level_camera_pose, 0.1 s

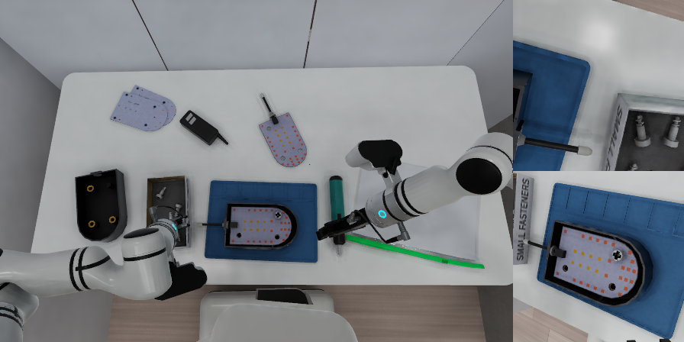R 122 690 72, -46 87 -17, 84 49 22, 22. L -225 775 107, -17 94 29, -95 -8 -29, 16. Camera 852, -3 96 29, 100 3 0
R531673268454587483584549522022 L444694277483594529405492471016

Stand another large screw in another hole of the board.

L449692276494596527408505462009
